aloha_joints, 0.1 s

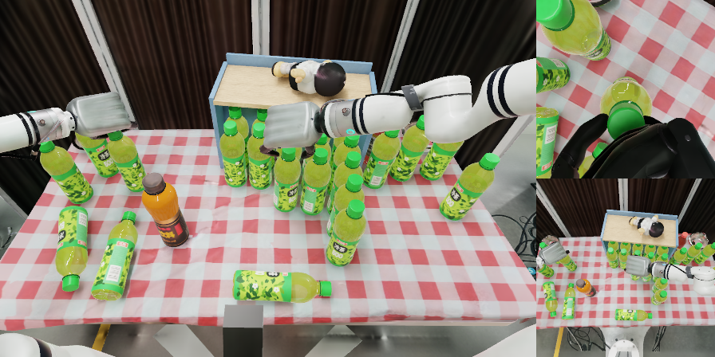R joints 79 -60 5 -82 -127 32 16, 449 -38 229, -5 -7 -100, 8 99 -7, 45, tips -36 93 116, -53 129 134, -44 85 76, -55 85 59, -71 83 44. L joints -45 -70 -2 -44 116 60 -2, 530 376 196, 18 12 -98, 54 -84 0, 30, tips 28 97 111, 49 122 134, 51 84 90, 60 82 69, 72 87 49. Camera -20 -15 704, 64 3 -76, 5 -100 0
[-0.787, -1.224, -0.036, -0.767, 2.025, 1.045, -0.043, 0.29, 0.028, 0.097, 0.111, 0.049, 0.122, 0.134, 0.051, 0.084, 0.090, 0.060, 0.082, 0.069, 0.072, 0.087, 0.049, 1.386, -1.040, 0.092, -1.438, -2.211, 0.552, 0.278, 0.43, -0.036, 0.093, 0.116, -0.053, 0.129, 0.134, -0.044, 0.085, 0.076, -0.055, 0.085, 0.059, -0.071, 0.083, 0.044]

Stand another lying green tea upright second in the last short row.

[-0.798, -1.166, -0.039, -0.820, 2.026, 1.034, -0.046, 0.00, 0.028, 0.097, 0.111, 0.049, 0.122, 0.134, 0.051, 0.084, 0.090, 0.060, 0.082, 0.069, 0.072, 0.087, 0.049, 1.407, -0.996, 0.015, -1.462, -2.356, 0.699, 0.265, 0.50, -0.036, 0.094, 0.115, -0.053, 0.128, 0.134, -0.044, 0.085, 0.076, -0.055, 0.085, 0.059, -0.071, 0.083, 0.044]
